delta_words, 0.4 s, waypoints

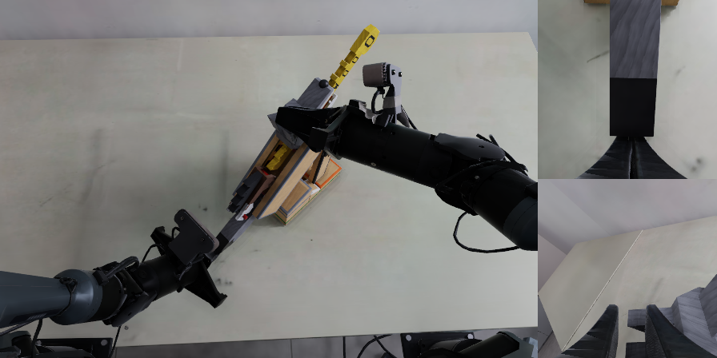R 40 419 296, -86 21 47, 47 69 55, 18. L -86 687 182, 45 78 44, 70 0 -71, 0. Camera 717, 2 90 44, 100 -2 0

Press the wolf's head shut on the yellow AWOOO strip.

R right 0 tipaway 0 close 1 L left 1 down 5 tipaway 0
